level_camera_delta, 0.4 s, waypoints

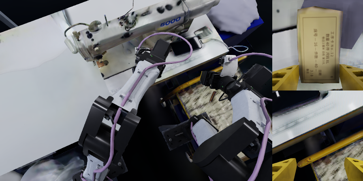R 322 639 217, -11 76 65, 99 12 2, 62. L 37 674 230, -9 97 24, 97 3 23, 50. Camera 704, 0 98 22, 100 0 0

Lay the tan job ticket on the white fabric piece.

R494484506504499503501 L508470499503500498494
